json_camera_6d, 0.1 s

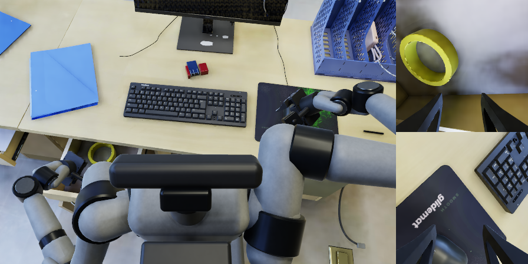R 271 -48 883, -48 28 83, -58 -81 -6, 50. L -423 130 1010, 6 10 99, -52 85 -5, 41. Camera 859, 1 -46 -89
{"right": {"position": [0.271, -0.048, 0.883], "rotation": [-0.658, 0.513, -0.552, -0.580, -0.812, -0.064], "gripper": 0.050}, "left": {"position": [-0.423, 0.130, 1.010], "rotation": [0.853, 0.512, -0.099, -0.518, 0.854, -0.052], "gripper": 0.041}}

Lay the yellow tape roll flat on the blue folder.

{"right": {"position": [0.271, -0.048, 0.883], "rotation": [-0.657, 0.513, -0.552, -0.580, -0.812, -0.065], "gripper": 0.050}, "left": {"position": [-0.413, 0.128, 1.035], "rotation": [0.864, 0.496, -0.089, -0.502, 0.862, -0.075], "gripper": 0.042}}
